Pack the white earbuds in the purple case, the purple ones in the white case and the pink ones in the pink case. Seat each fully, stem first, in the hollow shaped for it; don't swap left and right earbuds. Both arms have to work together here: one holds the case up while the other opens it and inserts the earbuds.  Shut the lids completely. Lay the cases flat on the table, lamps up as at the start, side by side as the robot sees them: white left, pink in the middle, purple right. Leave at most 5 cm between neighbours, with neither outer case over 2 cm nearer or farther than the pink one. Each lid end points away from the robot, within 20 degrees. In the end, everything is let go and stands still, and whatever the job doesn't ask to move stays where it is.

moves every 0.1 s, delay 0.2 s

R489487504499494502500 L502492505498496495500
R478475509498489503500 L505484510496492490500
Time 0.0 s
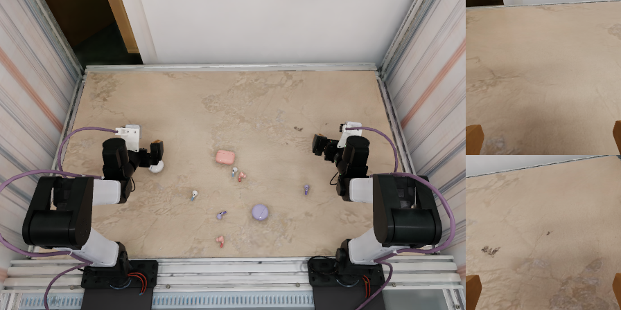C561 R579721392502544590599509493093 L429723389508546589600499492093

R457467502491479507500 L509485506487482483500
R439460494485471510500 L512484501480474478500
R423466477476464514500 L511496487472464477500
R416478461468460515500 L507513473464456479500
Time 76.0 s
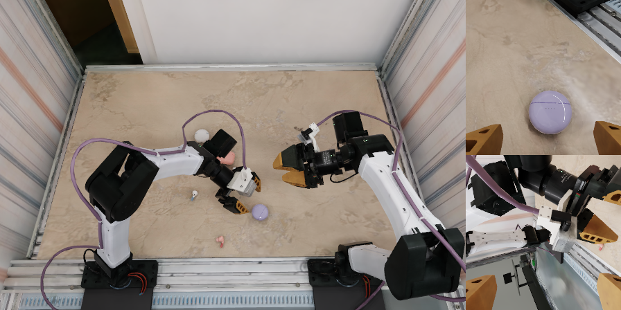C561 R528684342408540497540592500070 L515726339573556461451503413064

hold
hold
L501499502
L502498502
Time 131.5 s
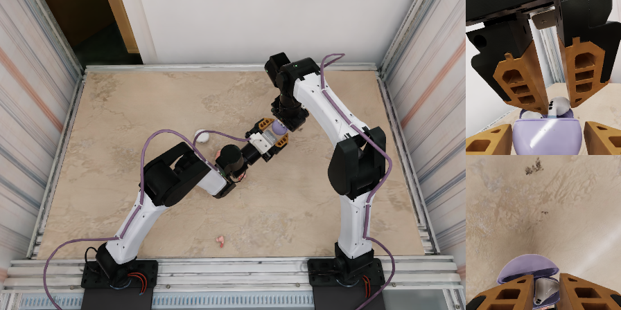C561 R540704392510598515565505424016 L536706391573481565568526431049

R499501498 L500498499
R500501498 L500498500
R500501498 L499498500
R500501498 L499498500
R500501498
R500501498 L500498499
R502499499 L500498499
R505497500
R506496500 L499498500
R506497500
R505499499
R504501499
R502502498498500499500
R501504498
R501504498
R501504498
R501503498
R501504498
R501504498
R501504498
R501503498
R501503498
R501503498
R501503498
R501503498
R506493504500500500500
R510482509502500500500
R516472509
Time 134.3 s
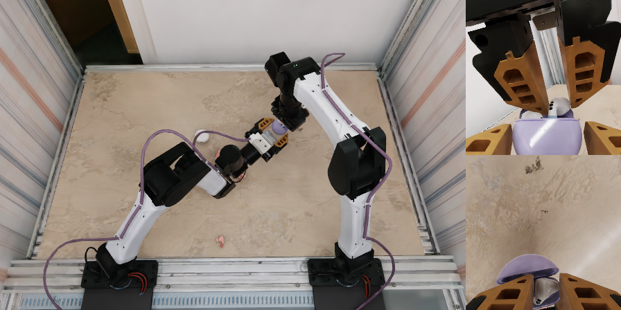C561 R540704392510599514565505424016 L536705390573480565568526432049

R522465509504500501500 L501505501
R524460507507500501500 L503511502497500504490
R527454505510500501500 L504516503495500506490
R526472506507501498500 L504521504494500507490
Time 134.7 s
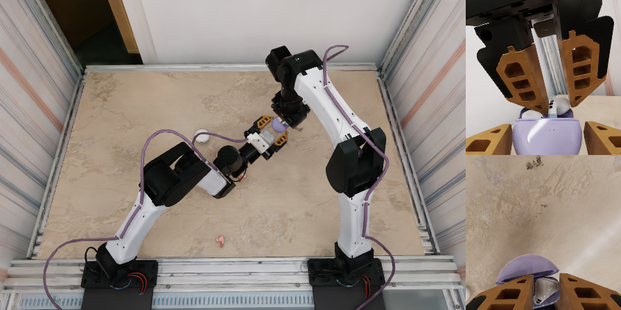C561 R539699391507599512566504425016 L535700389572472563569526433049

R523488507503501496500 L503523505493499508490
R519490508504501496500 L502522506493499507490
R516489513507501497500 L500516504495499505490
R514489518509502498500 L499508503498499502490
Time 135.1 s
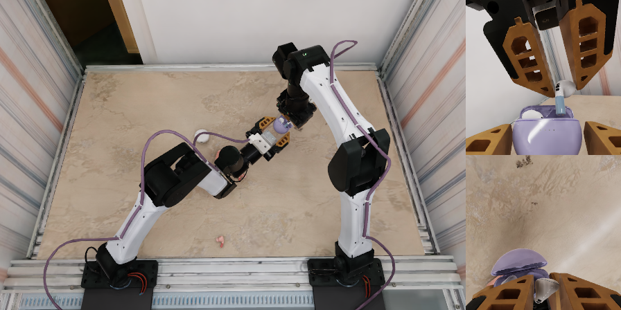C561 R542697388507600506567500425015 L536702389574475563568526431049

R513489519510502498500 L498503502
R513489520510502498500 L498500501
R513489520510502498500 L498500501
R512489520510502498500
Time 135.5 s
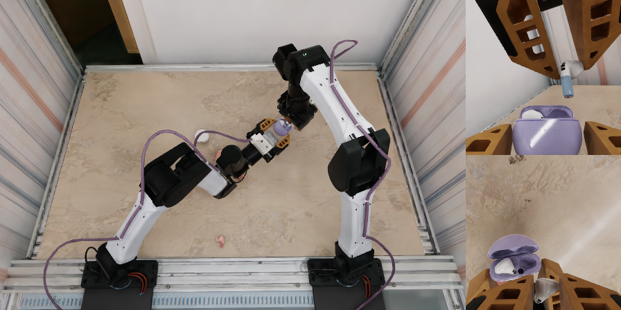C561 R543697387508600505567498426015 L537705390574480564567527430049

R510491518510501498500
R506493513508500499500
R502495508505500499500
R501495503503500500500
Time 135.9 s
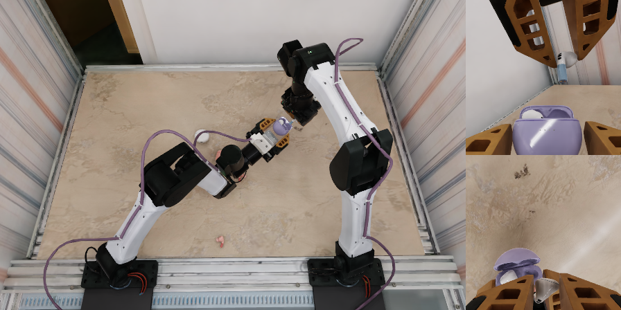C561 R546695390509599510566501425015 L537705390574480564567526431049

R501496500
R500496499
R500496498
R500497498
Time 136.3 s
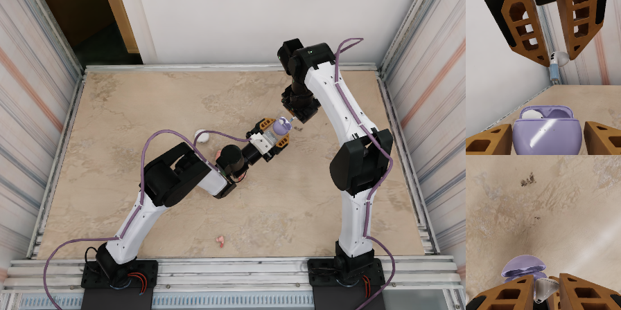C561 R546695392510599513566503425015 L536705390574480564567526431049

R500497498
R500499498 L500502499
L500503500
L500503500
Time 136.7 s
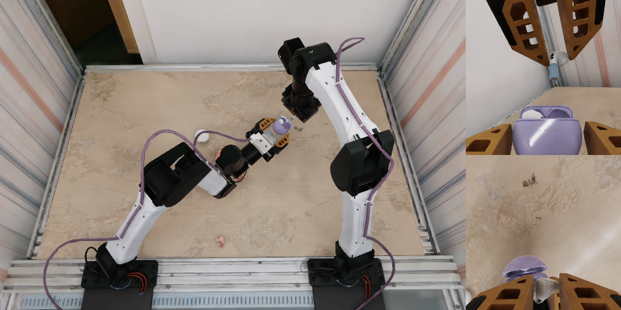C561 R546694392509599514566504425015 L536704390574478564568526431049

R500501499 L500502500
R500501499
hold
hold
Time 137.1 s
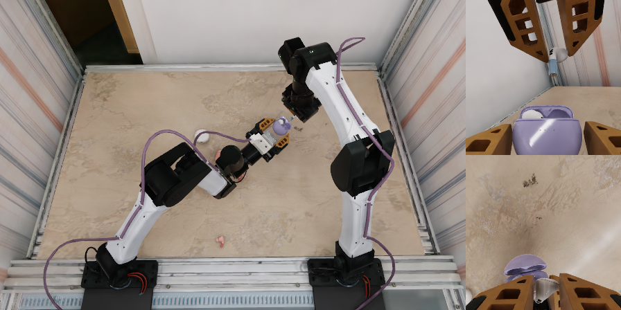C561 R546694392509599514566504425015 L536705390574479564568526431049

hold
R500501499
R498507499
R496512500
R494516500
R492516502
R492509503
R494504504503500501500
R495499504503501502500
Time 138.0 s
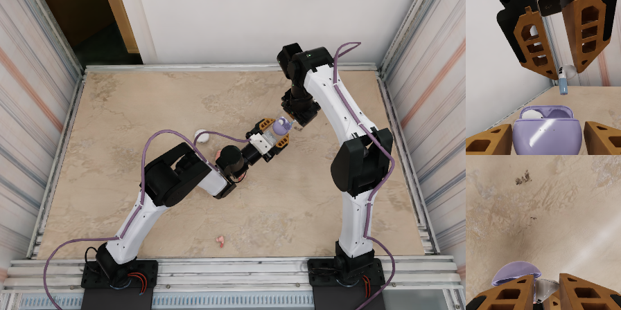C561 R546699391510599511566501425015 L536705390574479564568526431049

R495499502
R495499501
R495500501
R496500500
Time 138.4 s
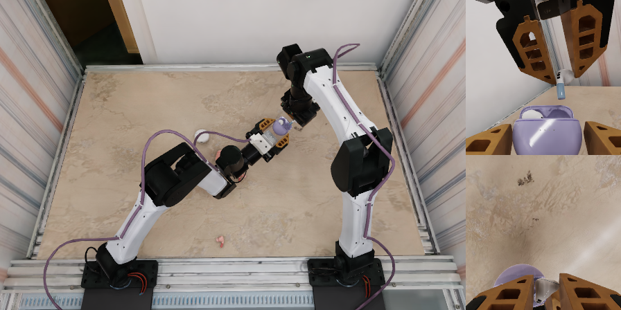C561 R546699392510599512566502425015 L536705390574479564568526431049

R496500500
R496500499
R496500500
R497500499
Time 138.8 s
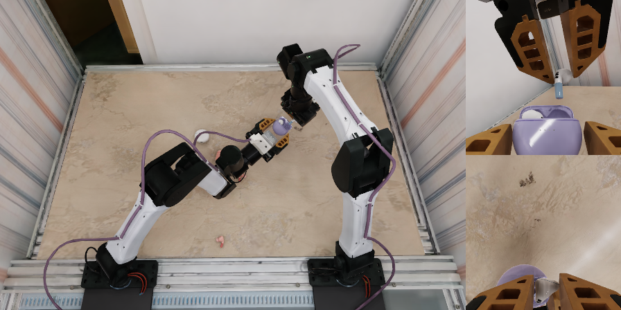C561 R546699392509599513565504424015 L536705390574479564568526431049

R498500499
hold
hold
hold
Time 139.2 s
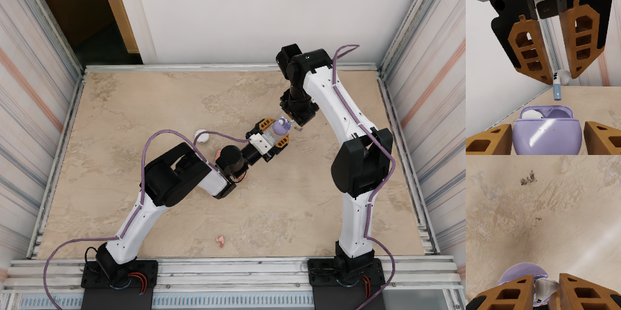C561 R545699392509599513565504424015 L536705390574479564568526431049

R497506499498502503500
R495511498497504506500
R494513497497504506500
R494512497497503504500
R497505500499502502500
R498501501
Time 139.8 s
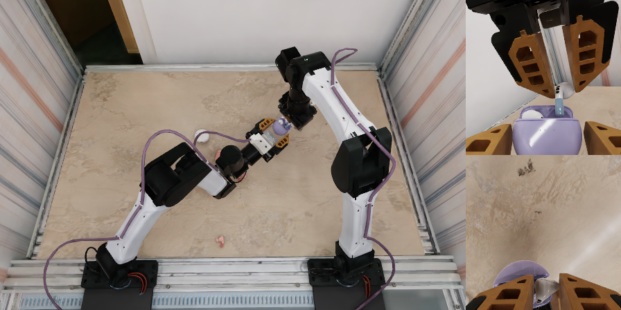C561 R543702391505599510563504423015 L536705390574479564568526431049

hold
hold
hold
hold
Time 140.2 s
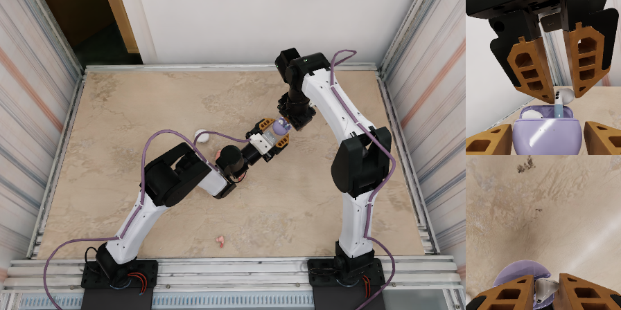C561 R543703391504599510562505422015 L536705390574479564568526431049

hold
R496500501501500501500
R493499502
R493499502
R496499501
R498499502
R499499502
R498499502
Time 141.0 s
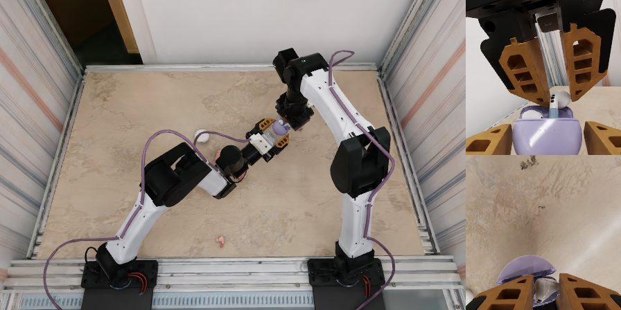C561 R541703391504599510562506422015 L536705390574479564568526431049

R498499501
R499499502
hold
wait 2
L501501499
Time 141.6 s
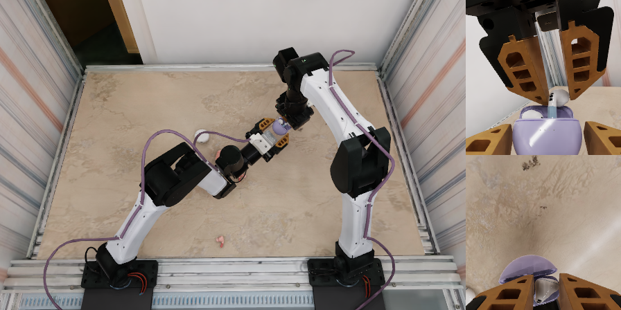C561 R541702392503599511562507422015 L536705390574478564568526431049

R500502499 L501502499
R499502499 L502502499
R498504499 L502502499
R497505499 L501502499
R496506499 L501502499
R495508498 L501502499
R495510497 L501502499
R494512496
R495512496
R496511496
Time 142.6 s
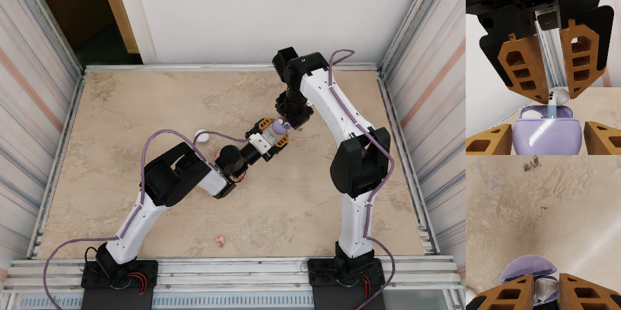C561 R541702392504599512562507422015 L536705390573478564568526431049

R497509497
R497508497
R497508496
R497508496
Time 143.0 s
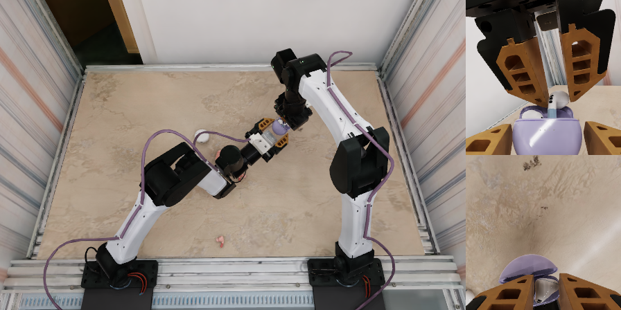C561 R541703392504599512562506422015 L536705390573479565568526431049

R498506497
R500502498 L500497500
R501500498 L500495500
R500499498 L500495500
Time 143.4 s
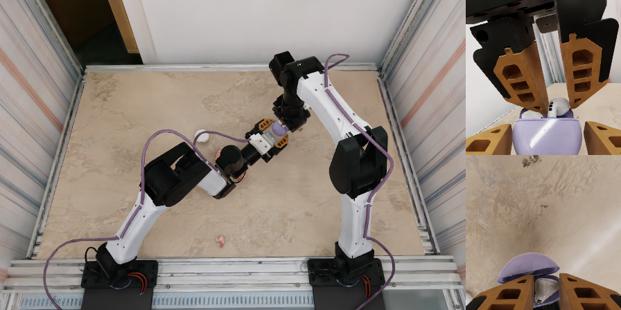C561 R540705391504599511562506422015 L536706390574481565568526431049

R501499498 L500495500
R501499498 L500494500
R500499498 L500494500
R500499498 L500494500
R500499498 L500494500
R500499498 L500494500
R501499498 L500495500
R501499498 L500495500
R500499498 L500495500
R500499498 L500495500
R501499498 L500495500
R500499498 L500495500
R500500498 L500495500
L500496500
L500497500
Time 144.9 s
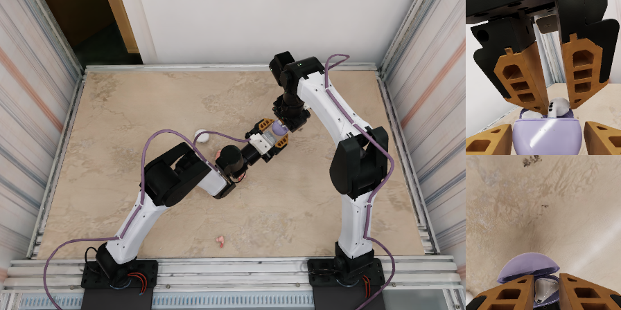C561 R540705391504599512562507422015 L536706390574480565568526431049

L500497500
R503499499 L500497500
R506497500 L500497500
R506497500 L500497500
R507497500 L500497500
R505498500 L500497500
R504499499499500499500 L500498500
R503500499
R501502499
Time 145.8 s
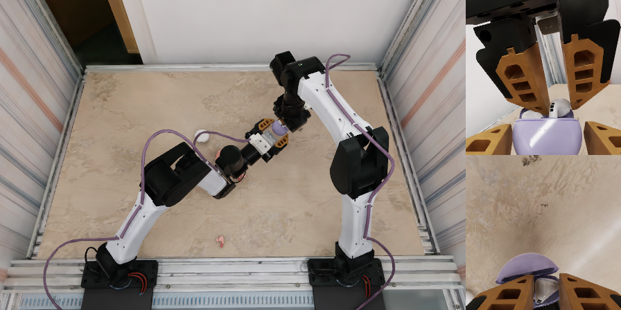C561 R540705391503599511562507422015 L536706390574480565568526431049

R501502499
R501502499
R502502499
R502502499
R501502499
R501502499
R501502499
R501501499
R501501499
R501502499
R501502499
R501501499
R501501499
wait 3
R501501499499500499514
R500501499499500499507
hold
R498501503
R498501503
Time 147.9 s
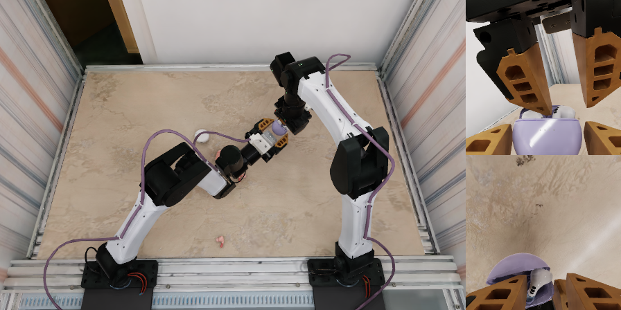C561 R541705390505599510562505421024 L536706390573480565568526432049

R498501503
R498501503
R499499504
R501498504
R501498504
R501498504
R501498504
R501498504
R500499504
R500501504
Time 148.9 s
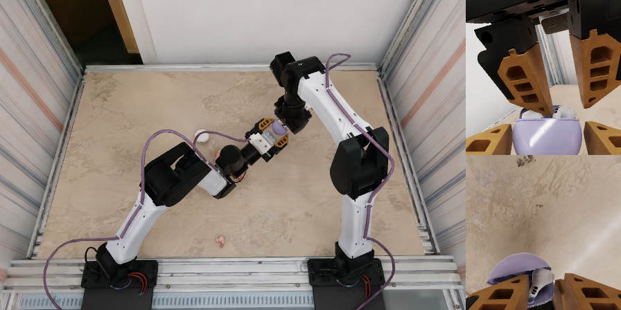C561 R541704390505599510562505422023 L536705390573479565568526432049

R500502503 L500503500
R500502503 L500503500
R500502503 L500503500
R500502503 L500503500
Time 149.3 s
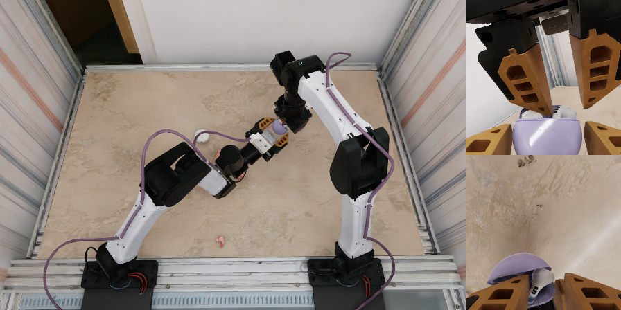C561 R541704390505599510562505422023 L536705390573478565568526432049

R500502503 L500503500
R500502503 L500503499
R500502502 L500503499
R500501502 L500502499
R500501502
R500501502
R503484501505500502500
R506468499509500504500
R508455500512500505505
R510441501515500506505
R511446502513500504500 L500505500
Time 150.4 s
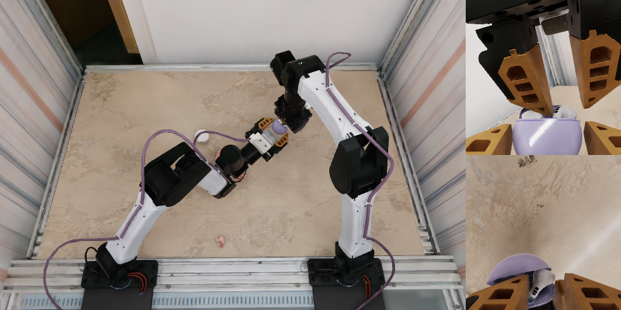C561 R541703390504599510563505422023 L536704391573478565569526432049

R512455501509501502500 L501508501498500503490
R512474494503501499500 L501508501497500503490
R512488489498501497500 L501508500497500503490
R511492489498501497500 L501508501497500503490
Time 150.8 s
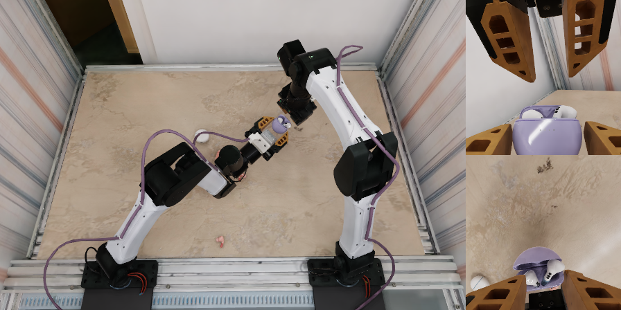C561 R541695393499598517563514423027 L536703390572476565569526432049

R510491492 L501508501498500503490
R509490494 L500507501498500503490
R509490495 L500505500
R509490496 L500503499
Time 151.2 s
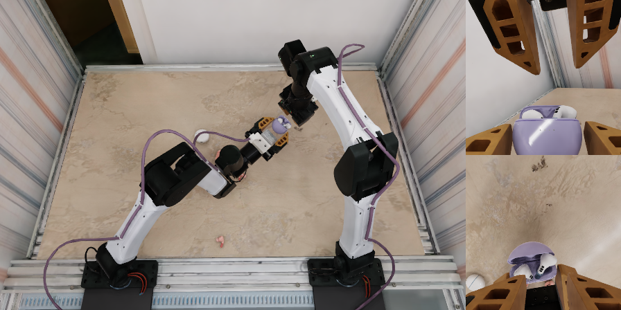C561 R542695391500599515563512423027 L536704390573478565569526432049

R509490496
R508490497502502498500
R506490498503501499500
R504490499503501499500
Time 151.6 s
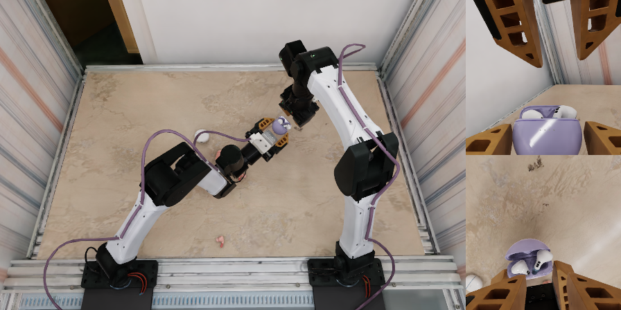C561 R543695390500599514563510423027 L536705391573480565568526432049

R504490500503501499500 L500498500
R504490500503501499500 L500497500
R502491500503501500500 L500497500
R501493500 L500497500
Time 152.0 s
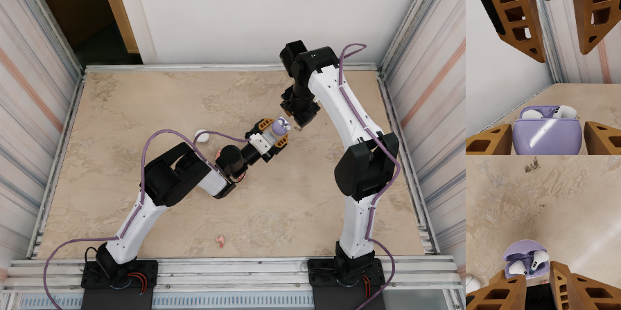C561 R543694390501599513563510423027 L536706390573480565568526431049

R500497501 L500497500
L500497500
R500502501 L500497500
R500503501 L500497500
